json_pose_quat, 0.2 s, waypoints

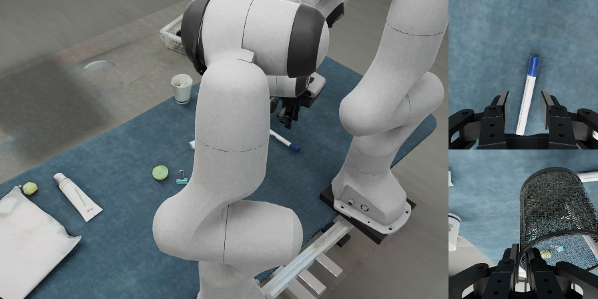R 433 -307 163, 18 71 -68, -98 18 -8, 7. L 263 -249 118, -3 -16 -99, -24 96 -15, 31. Camera -274 504 963, 51 -45 -74, -66 -75 0
{"right": {"position": [0.433, -0.307, 0.163], "rotation": [0.329, -0.600, 0.692, 0.228], "gripper": 0.007}, "left": {"position": [0.263, -0.249, 0.118], "rotation": [0.023, 0.118, -0.990, 0.076], "gripper": 0.031}}

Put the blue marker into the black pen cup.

{"right": {"position": [0.434, -0.315, 0.164], "rotation": [0.330, -0.600, 0.691, 0.229], "gripper": 0.000}, "left": {"position": [0.262, -0.255, 0.110], "rotation": [-0.011, 0.089, -0.995, 0.046]}}
